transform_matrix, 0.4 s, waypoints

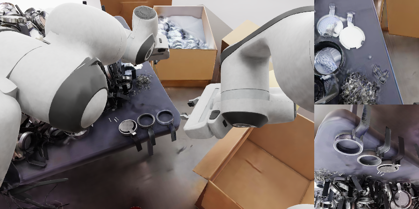R 421 -116 185, 37 73 -57, -89 46 0, 44. L 728 42 117, 29 7 -95, 18 -98 -2, 77. Camera 32 -32 696, 62 2 -78, 2 -100 -1
right matrix: -0.266 -0.888 0.374 0.421 -0.509 0.459 0.728 -0.116 -0.819 0.004 -0.574 0.185; gripper: 0.044
left matrix: 0.938 0.184 0.293 0.728 0.171 -0.983 0.070 0.042 0.301 -0.016 -0.954 0.117; gripper: 0.077

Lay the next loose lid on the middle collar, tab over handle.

right matrix: -0.267 -0.888 0.374 0.421 -0.508 0.460 0.728 -0.117 -0.819 0.004 -0.574 0.185; gripper: 0.045
left matrix: 0.940 0.032 0.341 0.751 0.030 -0.999 0.011 0.041 0.341 0.000 -0.940 0.126
